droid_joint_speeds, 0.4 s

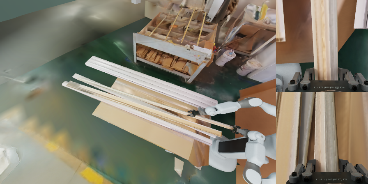R joints 19 86 -90 45 138 -32 31, 748 -40 87, 47 5 -88, 13 -99 1, 42. L joints 16 -60 55 -124 -147 -9 -69, 231 -114 108, 2 -45 -89, 10 -89 45, 47. Camera 1179 606 1304, 23 -45 -86, -88 -47 1

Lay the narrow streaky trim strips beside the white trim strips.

[0.05, -0.05, 0.01, 0.10, 0.00, 0.03, 0.03, 1.00, 0.00, 0.01, 0.02, -0.02, 0.04, 0.00, 0.00, 0.97]
